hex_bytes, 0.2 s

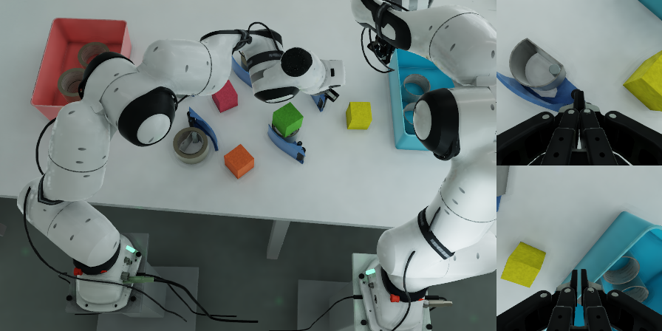R 412 1045 795, 17 97 -20, 85 -4 52, 7. L 245 1123 739, 38 86 35, 69 -1 -73, 0. Camera 1195, 1 92 40, 100 -1 0

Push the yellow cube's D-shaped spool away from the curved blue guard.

8A8731804833809891ED3800800800800800800FFF
